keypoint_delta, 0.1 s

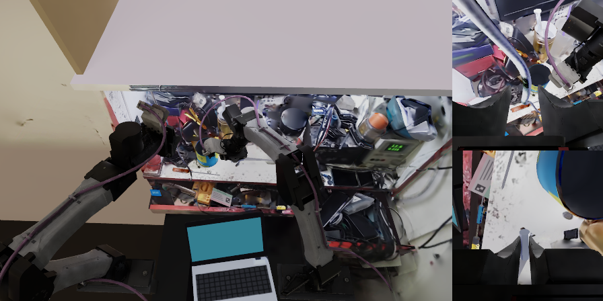R 22 853 501, -36 93 -3, -26 -7 96, 11. L -170 640 465, 43 29 85, 89 -1 -45, 40. Camera 1051, -1 84 54, 100 1 0

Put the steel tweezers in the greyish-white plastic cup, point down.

R513471496478493537487490516 L500500500496500502504500498
